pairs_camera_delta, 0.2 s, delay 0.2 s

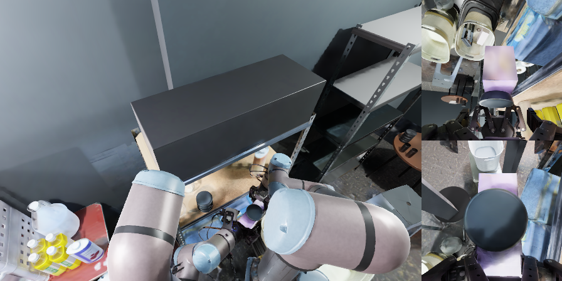R 227 321 1010, -16 79 60, -73 -50 46, 55. L 156 335 897, 58 -11 81, -73 -50 46, 87. Camera 989, -2 -66 -75

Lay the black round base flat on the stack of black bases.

R: position x=-1 y=+0 z=-1 rotation rx=+0.0 ry=-0.1 rz=-0.1 grip=-41 | L: position x=+10 y=-4 z=+14 rotation rx=-0.1 ry=+0.0 rz=+0.0 grip=+1
